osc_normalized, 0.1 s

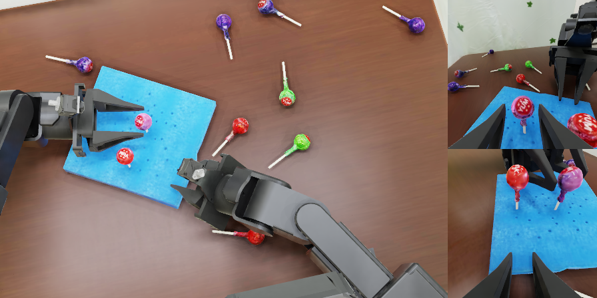R 317 62 30, 49 67 -56, 81 -58 1, 23. L 414 110 69, -21 -97 -9, -98 21 -5, 38. Camera 107 43 1055, 23 -5 -97, -22 -98 0

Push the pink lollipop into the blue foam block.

[0.002, 0.000, 0.002, 0.000, 0.000, 0.000, 0.52, 0.002, 0.012, 0.026, 0.011, 0.005, -0.002, 0.23]
